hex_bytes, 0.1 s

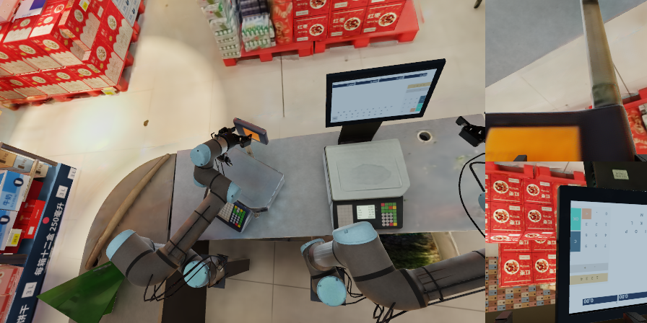R 551 818 410, -27 23 93, -96 -10 -26, 88. L -239 989 529, 39 67 63, -85 0 53, 87. Camera 1398, -22 91 35, 97 24 0

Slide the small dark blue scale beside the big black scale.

8008008008008008000177FC7FC80B7C37FF7C400C
